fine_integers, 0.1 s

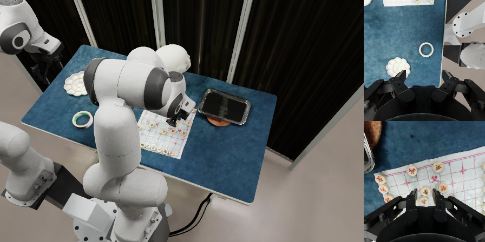R 451 -238 32, 0 0 -100, -98 19 0, 37. L 328 247 315, -2 0 -100, -100 -1 2, 85. Camera -184 -503 1134, 50 18 -85, 34 -94 0
45084,-23824,3243,-20025,24181,-20,3710,32844,24741,31529,22169,-22008,-233,8494

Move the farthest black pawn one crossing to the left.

44890,-23893,6970,-20051,24224,-3,4108,32844,24741,31529,22169,-22008,-232,8494
